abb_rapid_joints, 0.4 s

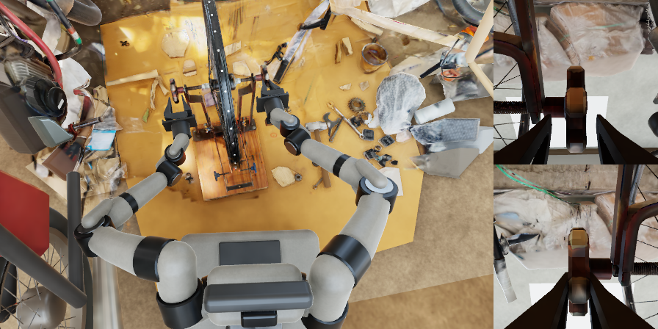R joints -60 33 -77 -83 -105 16 -33, 643 -65 366, 96 17 -21, -17 99 0, 16. L joints -40 54 -66 -100 -127 29 -50, 590 228 360, 98 18 1, -18 98 0, 38. Camera 23 24 1359, 32 -2 -95, -2 -100 1
T_ROB_R: MoveAbsJ [-60.0,33.1,-77.0,-82.9,-104.6,16.4,-32.7], vmax, fine, tool0;
T_ROB_R: g_MoveTo 16.0;
T_ROB_L: MoveAbsJ [-39.9,53.6,-65.6,-99.7,-126.6,28.6,-50.3], vmax, fine, tool0;
T_ROB_L: g_MoveTo 37.8;

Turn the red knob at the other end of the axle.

T_ROB_R: MoveAbsJ [-68.7,31.7,-72.1,-80.8,-88.5,-9.3,-29.7], vmax, fine, tool0;
T_ROB_R: g_MoveTo 9.2;
T_ROB_L: MoveAbsJ [-42.1,53.0,-67.8,-98.3,-125.1,30.1,-50.5], vmax, fine, tool0;
T_ROB_L: g_MoveTo 38.1;
